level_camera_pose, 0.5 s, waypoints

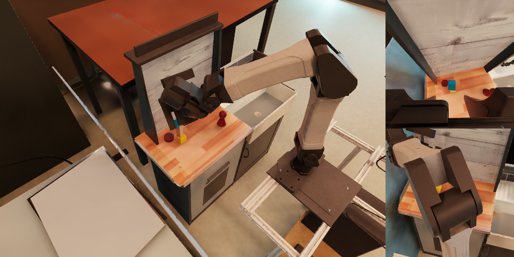R -38 564 518, -38 64 67, 86 -2 50, 74. Camera 735, 0 76 65, 100 0 0
R490641379462564567586498550074

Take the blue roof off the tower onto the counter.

R489645384468561572592501540074
